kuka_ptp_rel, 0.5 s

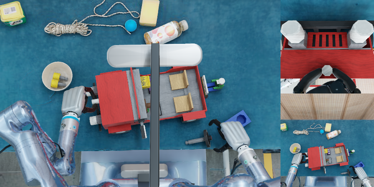R joints 15 -77 -17 -98 -84 72 -5, 207 -259 56, -12 77 -62, 99 16 1, 84, tips -41 84 130, -51 150 137, -53 87 95, -55 85 65, -70 83 53. L joints -58 -90 17 -123 25 105 4, 328 178 122, 13 -78 -62, 99 16 0, 16, tips 19 102 111, 43 111 135, 38 76 82, 48 75 63, 62 70 51. Camera 49 14 1346, 25 0 -97, 0 -100 0

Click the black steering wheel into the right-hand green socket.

R: PTP_REL {A1 0.06, A2 -0.97, A3 0.22, A4 0.86, A5 1.15, A6 -0.71, A7 -1.35}
R: GRIP(90.5)
R: SET_thumb({thumb_x -0.3, thumb_y -0.9, thumb_z 0.7})
L: GRIP(0.0)
